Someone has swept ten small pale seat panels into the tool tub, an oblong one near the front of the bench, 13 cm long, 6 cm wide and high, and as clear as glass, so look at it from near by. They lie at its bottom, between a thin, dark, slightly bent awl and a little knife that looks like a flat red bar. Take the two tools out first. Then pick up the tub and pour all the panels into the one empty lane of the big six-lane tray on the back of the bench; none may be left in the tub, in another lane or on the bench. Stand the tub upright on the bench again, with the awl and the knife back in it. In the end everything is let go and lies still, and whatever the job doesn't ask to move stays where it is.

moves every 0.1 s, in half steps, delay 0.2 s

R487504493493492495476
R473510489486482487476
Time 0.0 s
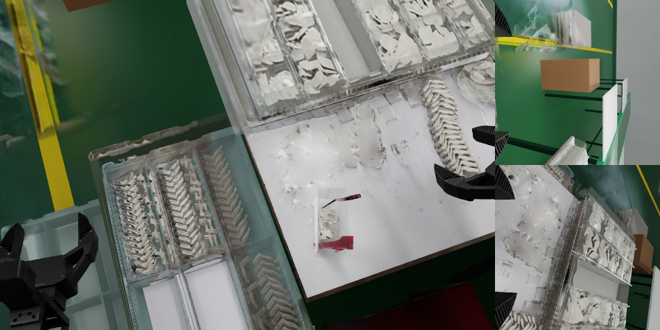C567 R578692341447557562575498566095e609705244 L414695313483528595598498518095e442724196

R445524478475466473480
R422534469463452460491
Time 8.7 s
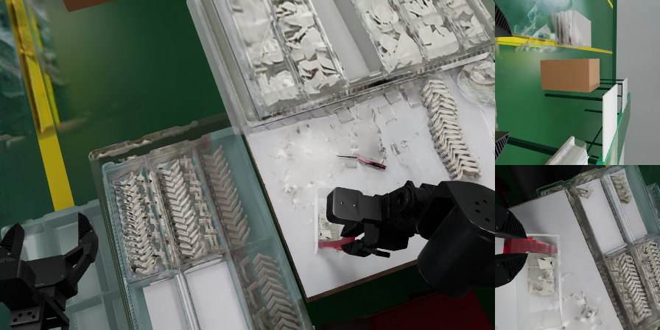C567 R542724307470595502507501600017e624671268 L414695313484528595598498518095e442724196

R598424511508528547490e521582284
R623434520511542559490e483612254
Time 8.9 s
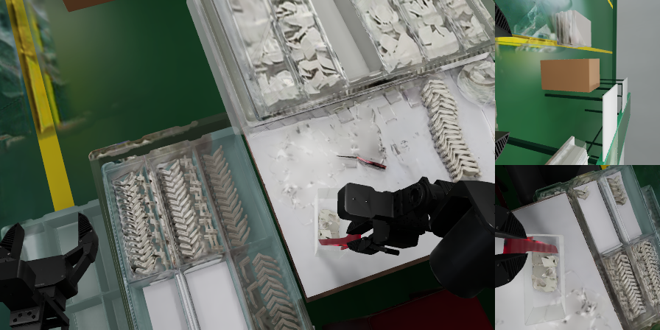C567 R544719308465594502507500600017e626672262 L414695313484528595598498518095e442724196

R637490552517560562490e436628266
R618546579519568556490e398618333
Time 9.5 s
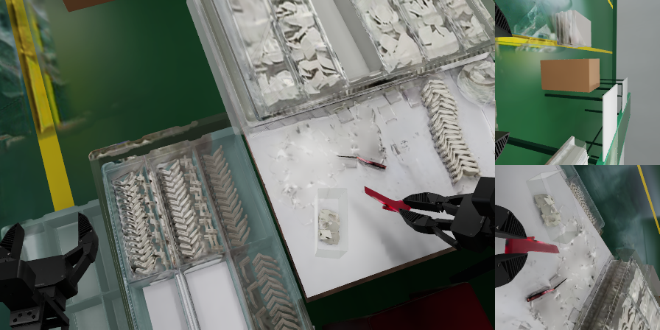C567 R568722324431558544552498585017e608703215 L414695313484528595598498518095e442724196

R503562512508508515490
R500542504503504510490e503496494
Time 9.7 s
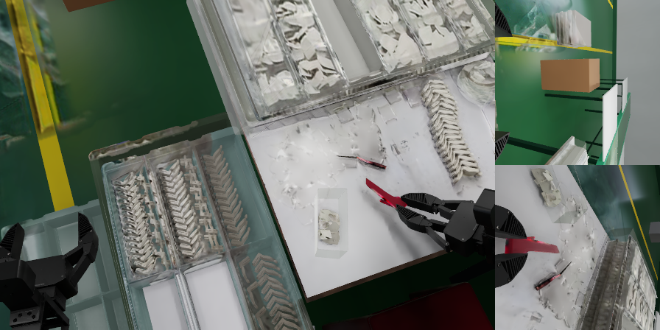C567 R570731328430548553560499580017e599709211 L414695313484528595598498518095e442724196

R500516502e518488496
R501512494
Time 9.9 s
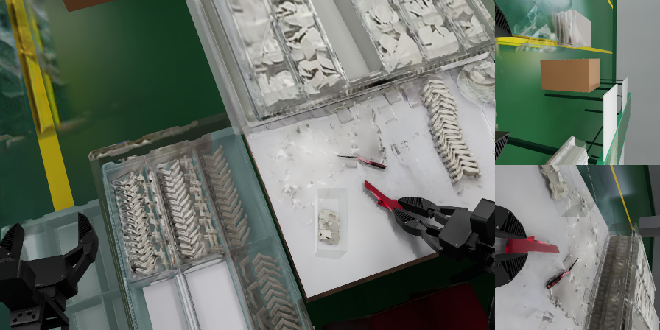C567 R570737329429543556562500578017e596710210 L414695313484528595598498518095e442724196

hold
hold
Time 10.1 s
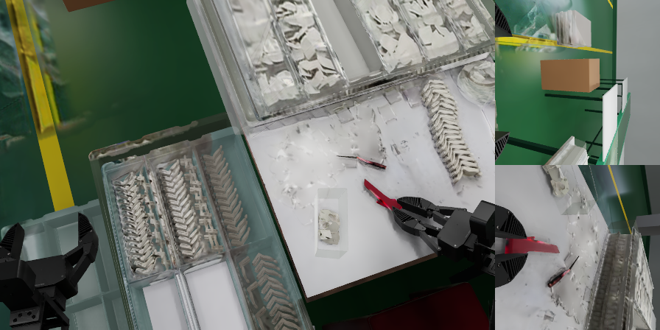C567 R570739329429542556562500578017e597709210 L414695313484528595598498518095e442724196

hold
R500500500500500500540
R500498500500500500540
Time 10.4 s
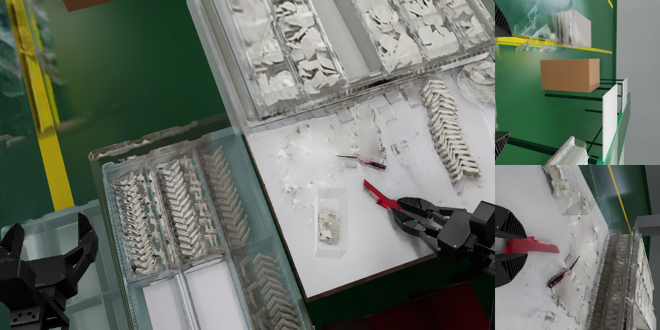C567 R570739329429542556562500578017e597709209 L414695313484528595598498518095e442724196

R498484500500500500540
R496470502500500500540e526480497
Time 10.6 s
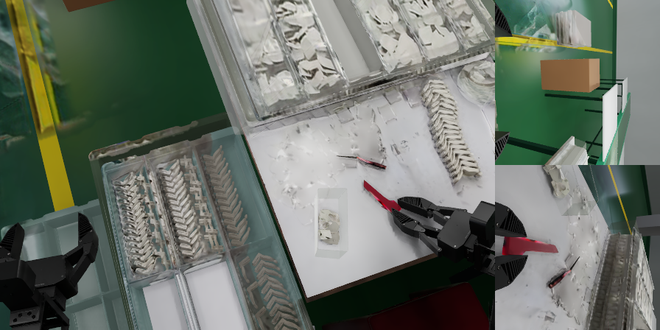C567 R570739329429542556562500578030e597709209 L414695313484528595598498518095e442724196

R480434502502510498540e520478482
R466414498500520496531
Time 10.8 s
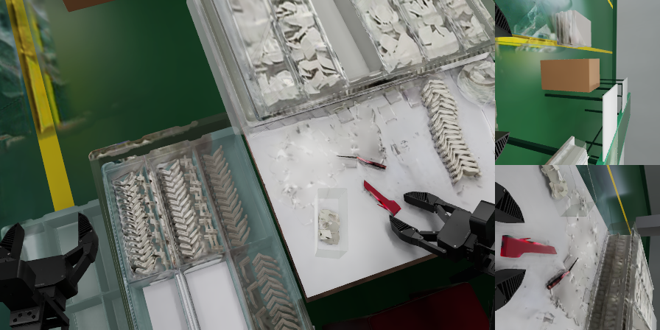C567 R569737329429542556562501578058e598708209 L414695313484528595598498518095e442724196

R427416493502538498517
R404434491502554498506
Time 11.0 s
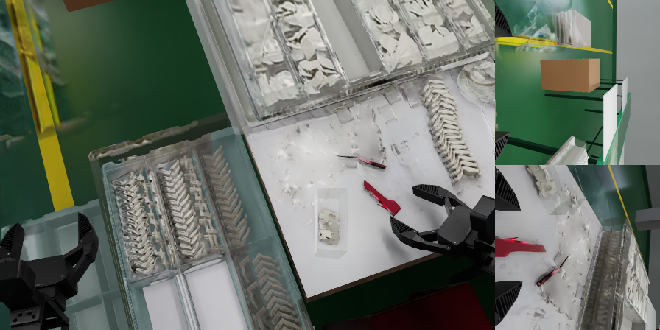C567 R567730330433543560567501575083e599707207 L414695313484528595598498518095e442724196

R383460480496560500500e410530470
R381474480494566499500e400538502
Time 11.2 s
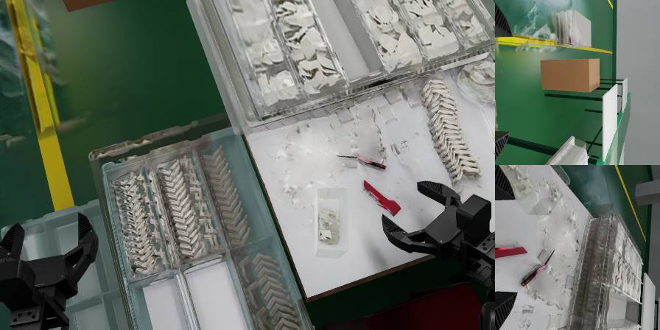C567 R561724330446545571579499561094e594708203 L414695313484528595598498518095e442724196

R394500472485566496500
R398508468482564498500e413552567
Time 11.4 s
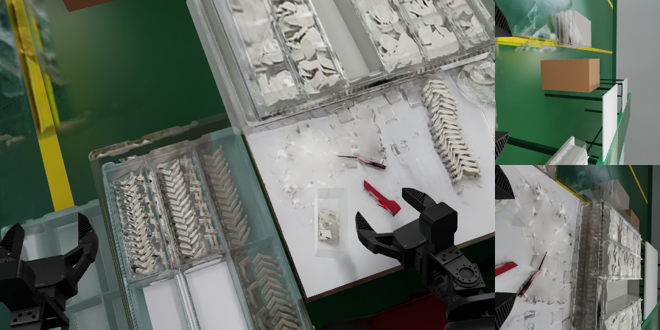C567 R552722328464547581591499541095e584711201 L414695313484528595598498518095e442724196

R422510473482550498500e448540569
R444514472481544496500e461532565
